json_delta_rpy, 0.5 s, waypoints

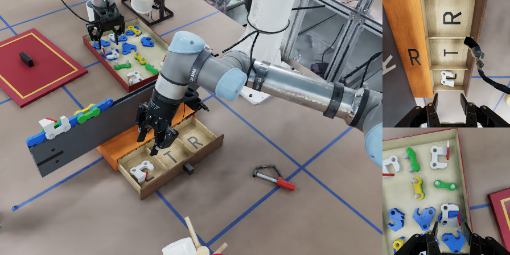R 368 -419 48, 0 -1 -100, 97 -24 0, 62. L 576 110 116, 41 0 -91, 0 100 0, 56. Camera 936 621 904, -47 -46 -75, -75 66 7

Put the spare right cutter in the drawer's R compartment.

{"right": {"position": {"x": 0.1, "y": 0.8, "z": -24.1}, "rotation": {"roll": 0.0, "pitch": 0.1, "yaw": 0.0}}, "left": {"position": {"x": 0.1, "y": 0.0, "z": -0.3}}}
